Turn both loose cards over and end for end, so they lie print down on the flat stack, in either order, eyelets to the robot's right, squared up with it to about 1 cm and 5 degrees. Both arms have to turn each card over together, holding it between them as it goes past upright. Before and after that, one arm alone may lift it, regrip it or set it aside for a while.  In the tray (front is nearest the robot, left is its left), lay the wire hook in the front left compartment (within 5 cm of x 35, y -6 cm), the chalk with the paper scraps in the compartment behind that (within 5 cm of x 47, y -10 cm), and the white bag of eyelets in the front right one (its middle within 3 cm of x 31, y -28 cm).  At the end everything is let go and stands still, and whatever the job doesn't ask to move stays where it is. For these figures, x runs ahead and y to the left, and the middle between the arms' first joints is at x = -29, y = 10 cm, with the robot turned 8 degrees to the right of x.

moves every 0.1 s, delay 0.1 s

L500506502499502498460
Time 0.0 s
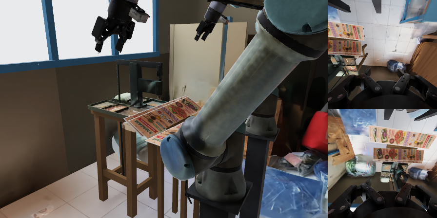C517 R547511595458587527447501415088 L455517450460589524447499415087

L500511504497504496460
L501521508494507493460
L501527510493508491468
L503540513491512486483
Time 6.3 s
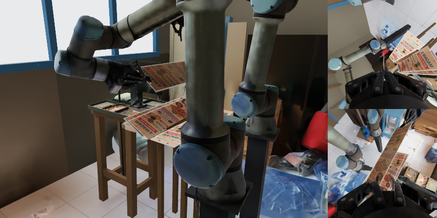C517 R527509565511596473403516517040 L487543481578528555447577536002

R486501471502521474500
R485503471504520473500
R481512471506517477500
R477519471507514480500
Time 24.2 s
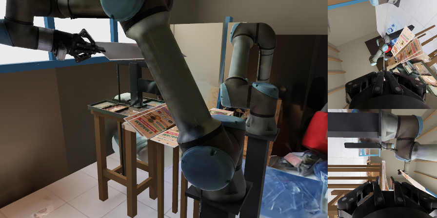C517 R588612602438500421500400500023 L444516485582522553459587528002

R498500497500500500478
R500500500500500500493
hold
hold
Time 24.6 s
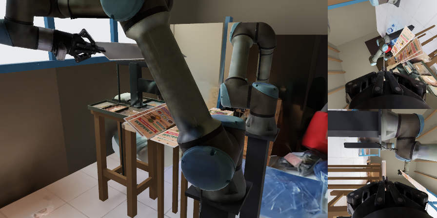C517 R587612601438500421499400500003 L444516485582522553459587528002

hold
R498496502499500499498
R496492503498500497498
R489481507495499492498
R484473511493498489498
R476459516489497484498
R472450518487496482498
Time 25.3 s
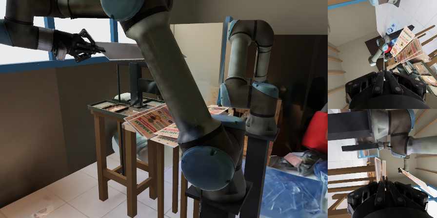C517 R582603605440501420487401509003 L444516485582522553459587528002

R474435515487497483498
R479427511489497485498
R486420505492499489498
R490420503494499491498
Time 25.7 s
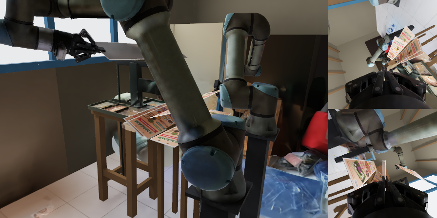C517 R574577609443500418467408522003 L444516485582522553459587528002

R495419499496500495498
R497419498497499496498
R499418495498499497498
R500418495499500497498
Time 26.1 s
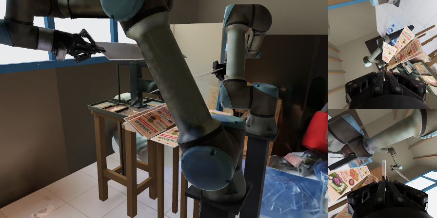C517 R573548609444500417462411526003 L444516485582522553459587528002

R501418494499500498498 L505503500
R501418495499500498498 L510507499
R494423497 L524516496
R487428498499500498498 L534523494
